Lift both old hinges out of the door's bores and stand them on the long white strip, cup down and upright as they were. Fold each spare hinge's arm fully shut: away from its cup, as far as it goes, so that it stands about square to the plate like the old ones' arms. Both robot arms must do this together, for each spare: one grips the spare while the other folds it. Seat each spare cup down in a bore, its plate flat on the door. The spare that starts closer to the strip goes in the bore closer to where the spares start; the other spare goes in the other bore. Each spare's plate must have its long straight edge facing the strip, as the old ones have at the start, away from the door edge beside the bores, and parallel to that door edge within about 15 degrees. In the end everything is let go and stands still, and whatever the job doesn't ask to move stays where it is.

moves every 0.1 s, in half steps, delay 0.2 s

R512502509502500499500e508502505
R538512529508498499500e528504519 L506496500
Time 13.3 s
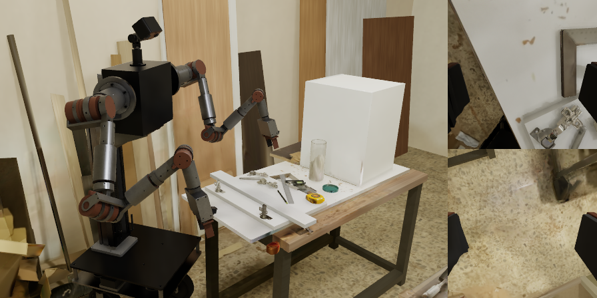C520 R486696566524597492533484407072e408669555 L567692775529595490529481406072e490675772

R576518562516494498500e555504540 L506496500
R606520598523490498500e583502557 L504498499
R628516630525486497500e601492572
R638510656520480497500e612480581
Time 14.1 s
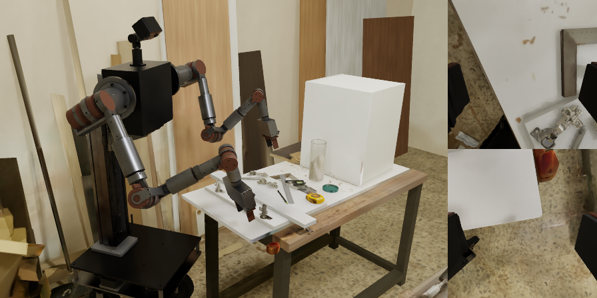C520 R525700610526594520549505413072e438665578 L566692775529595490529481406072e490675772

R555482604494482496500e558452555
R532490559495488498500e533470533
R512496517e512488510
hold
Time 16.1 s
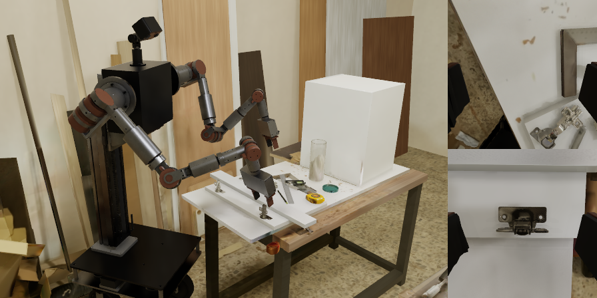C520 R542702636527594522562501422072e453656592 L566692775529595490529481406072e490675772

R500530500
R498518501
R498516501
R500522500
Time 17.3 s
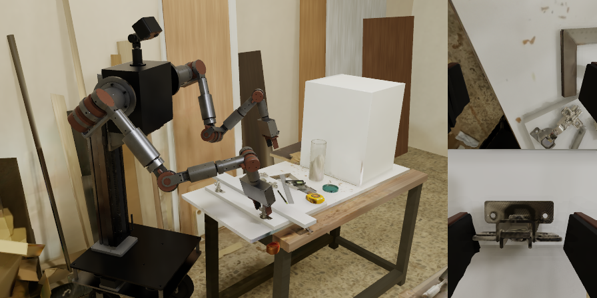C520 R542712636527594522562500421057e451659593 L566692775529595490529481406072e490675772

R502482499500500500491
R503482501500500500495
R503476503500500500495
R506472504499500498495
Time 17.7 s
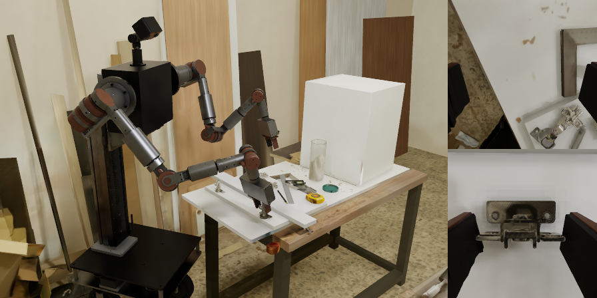C520 R541710636527594521562500421052e451658593 L566692775529595490529481406072e490675772

R506472504499500498506
R506472504
R506472504
R505474502
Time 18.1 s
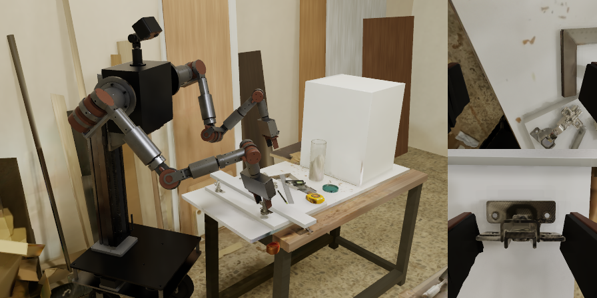C520 R542705636527594521562500421052e453656593 L566692775529595490529481406072e490675772

R503484503
R501496502
hold
hold
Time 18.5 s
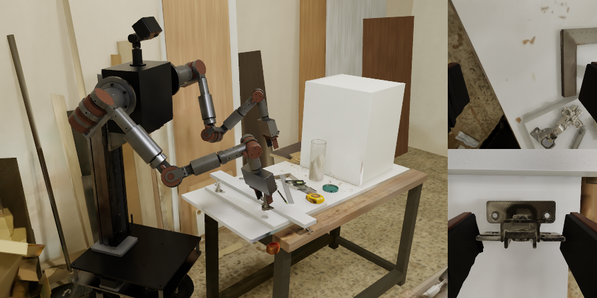C520 R543700637527594521562499421052e455654594 L566692775529595490529481406072e490675772

hold
R513498502502502499500e506496511
R543498512502504499500e519484536
R566498529501506497500e535468566
R570498551e540456586
R554506566501498502500e537450591
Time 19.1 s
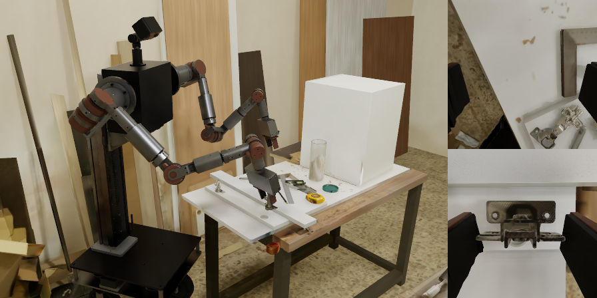C520 R547701637528594521560500420052e456653597 L566692775529595490529481406072e490675772

R532508569501496504500e529454579
R515504552501496502500e516470550
R504502522e506488521
R500500506
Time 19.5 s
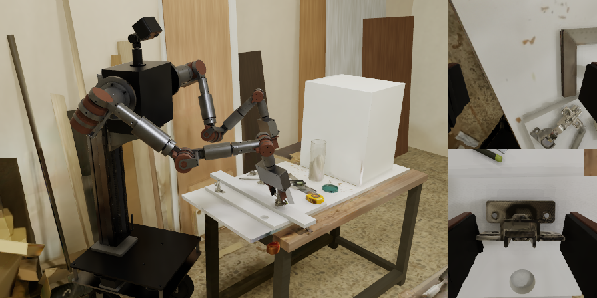C520 R558702649528594521560500420052e464644614 L566692775529595490529481406072e490675772

hold
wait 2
R499508498
R499518498
R500518500
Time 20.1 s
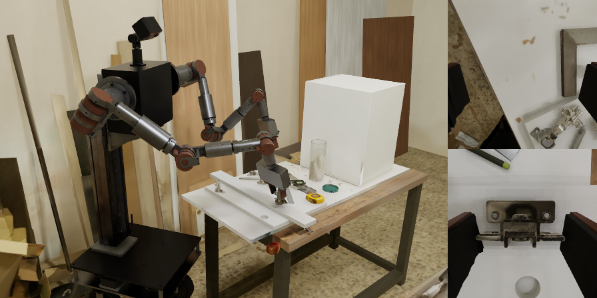C520 R559702652528594521561500421052e464642617 L566692775529595490529481406072e490675772

R500512500
R500506500
hold
hold
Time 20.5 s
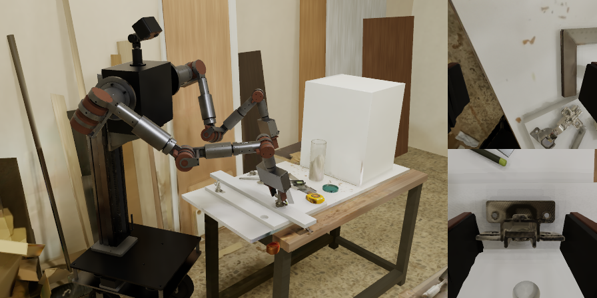C520 R559704651528594521561500420052e464643617 L566692775529595490529481406072e490675772

hold
R500500500500500500520
R500500500500500500520
R500498500500500500507
hold
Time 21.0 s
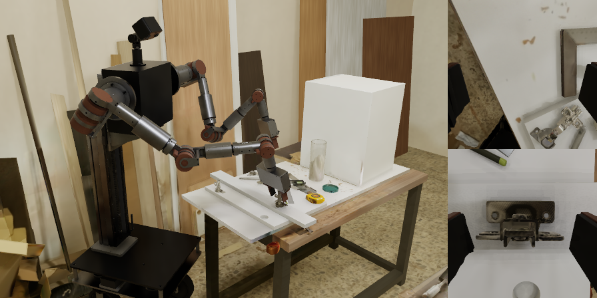C520 R559704651528594521561500420068e464643617 L566692775529595490529481406072e490675772

R497486499
R497476499e505494485
R499472498e505492483
R498470494
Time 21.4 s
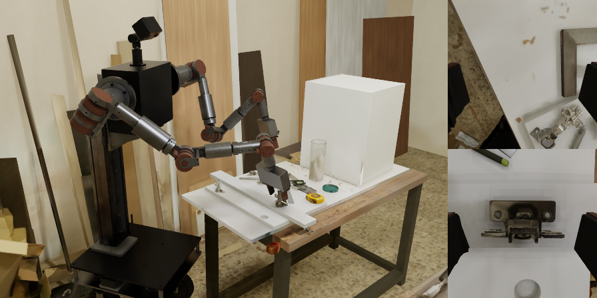C520 R559703652527594522561500421072e464643616 L566692775529595490529481406072e490675772

R499480498
R499482498
R497474499
R499470498
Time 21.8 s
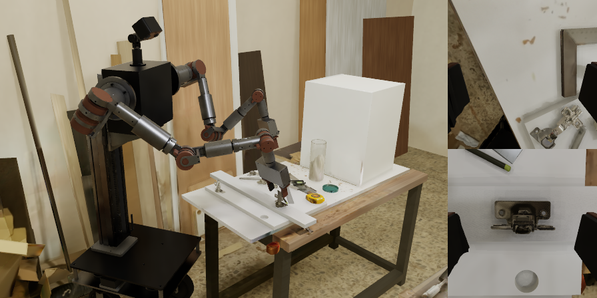C520 R558699651527594521561500421072e465642614 L566692775529595490529481406072e490675772

R499470496
R499480498
R500492500
hold
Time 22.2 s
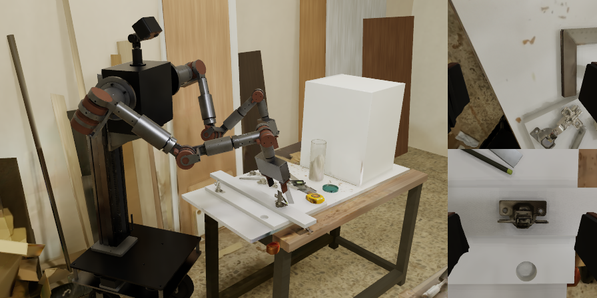C520 R558693651527594521561500421072e465641614 L566692775529595490529481406072e490675772

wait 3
R496502506e498502501
R484502521497502499500e492510503
R464504543496504499500e485522505
R444510567493504498500e477534508
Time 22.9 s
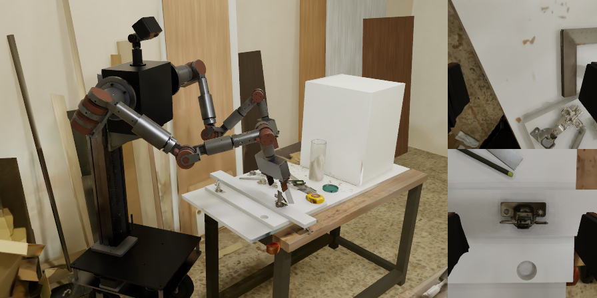C520 R557692652528594521560499420072e465642614 L566692775529595490529481406072e490675772

R421512588495502498500e471542508
R395516604e467546508
R373520612499498498500e462548507
R354524615e460548508
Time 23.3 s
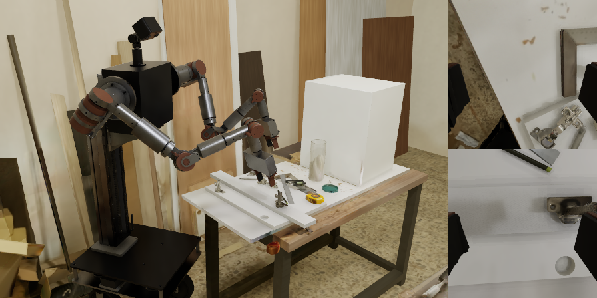C520 R544693667530594517558496418072e460649615 L566692775529595490529481406072e490675772

R343522606502494499500e462542507
R342518592505492502500e463538505
R356516572503492503500e470530505
R386512550503494503500e478522504
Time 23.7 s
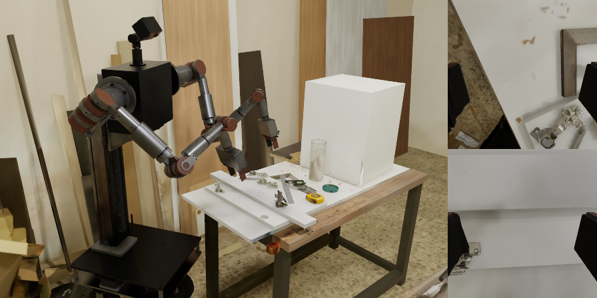C520 R517697688530594518559496419072e453657616 L566692775529595490529481406072e490675772

R431508527e485514501
R474504510e494506500
R494500502
hold
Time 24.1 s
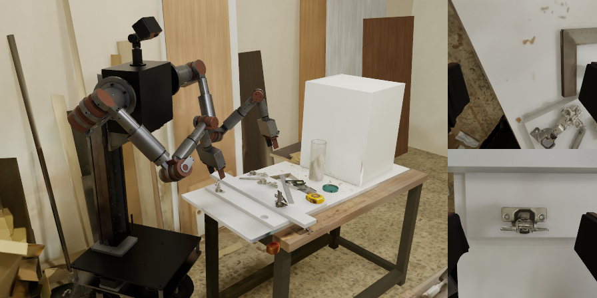C520 R493700699527594522562500421072e448662617 L566692775529595490529481406072e490675772

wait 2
R504512499
R508524497
R507528495
R504522494
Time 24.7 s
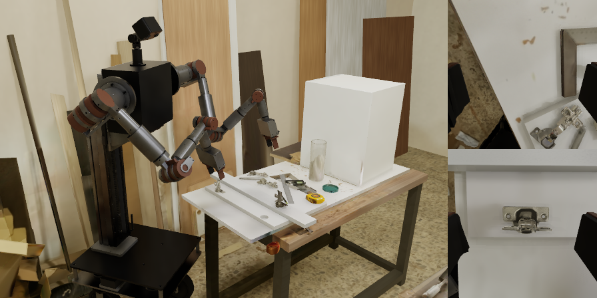C520 R493701699527594522561501421072e448662617 L566692775529595490529481406072e490675772

R501524497
R500528500
R499528498
R499524498
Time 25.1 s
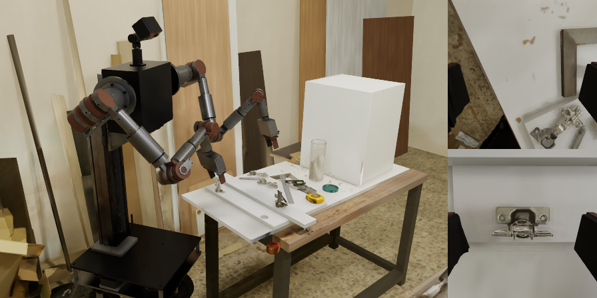C520 R494706699527594522561501421072e446664615 L566692775529595490529481406072e490675772

R499522498e501500491
R500514500500502500495e505496492
R501508497500502500495
R500504500500500500491
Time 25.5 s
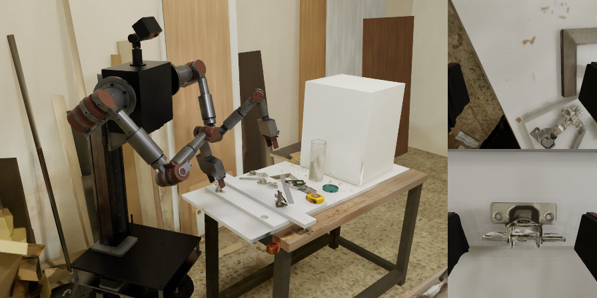C520 R493711699527594522561501421070e445665614 L566692775529595490529481406072e490675772

R500502500500500500491
R500500500500500500491
R500500500500500500491
R500488500500500500491
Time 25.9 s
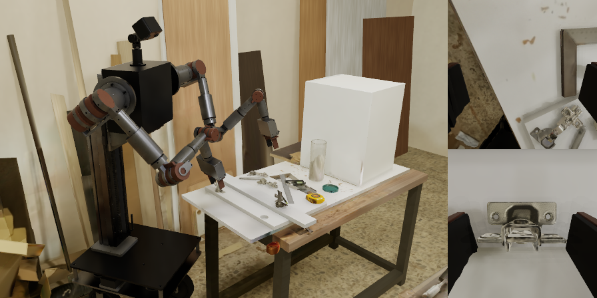C520 R493712698527594521561501421058e445665614 L566692775529595490529481406072e490675772

R500476500500500500491
R503472501500500500491
R505470502500500500495
R506470504500500500495
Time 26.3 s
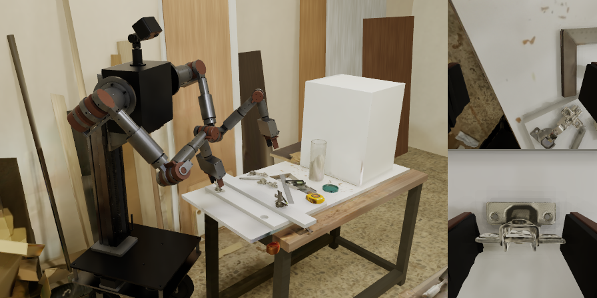C520 R493710698527594521561500421052e446664614 L566692775529595490529481406072e490675772

R506472504500500500495
R506472504500500500506
R506470504
R504472505e519480499
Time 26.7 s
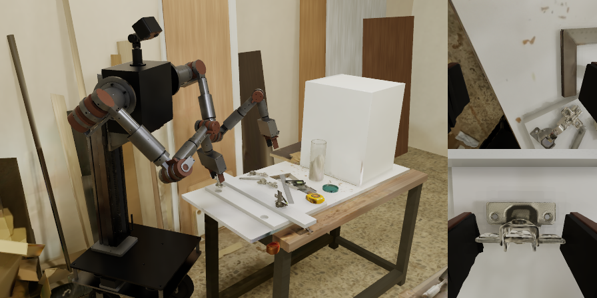C520 R494705699527594521561500421052e448662615 L566692775529595490529481406072e490675772

R503486503e513486495
R502496499
hold
hold
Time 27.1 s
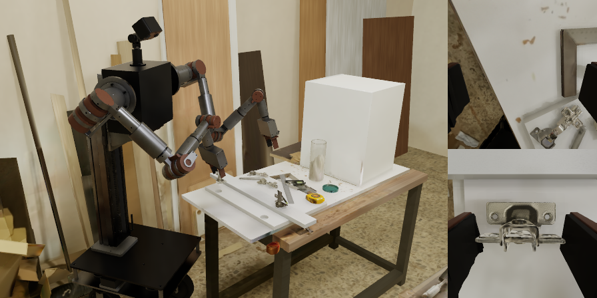C520 R495699700527594521561501421052e452658616 L566692775529595490529481406072e490675772

R503502508500496500500e503496503
R511504526500490500500e513484512
R519506546501482502500e524468525
R529504562501478502500e532452535
R534504564500476500500e536444540
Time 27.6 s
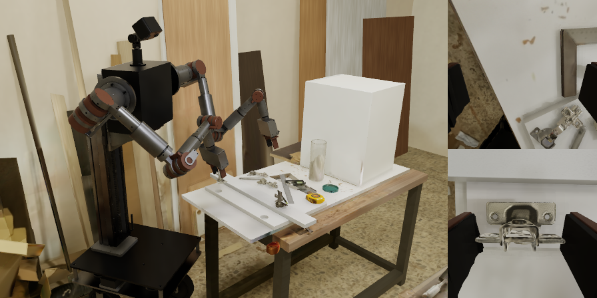C520 R496700703525594523565501424052e453656618 L566692775529595490529481406072e490675772

R537502561499478498500e532442542
R539500550499482498500e528444541
R533498539499488498500e520454533
R523498522499494498500e512470521
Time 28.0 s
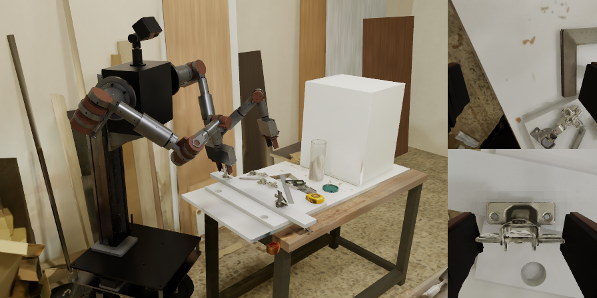C520 R503702716521594527577501436052e459646625 L566692775529595490529481406072e490675772

R509498507e505488509
hold
hold
hold
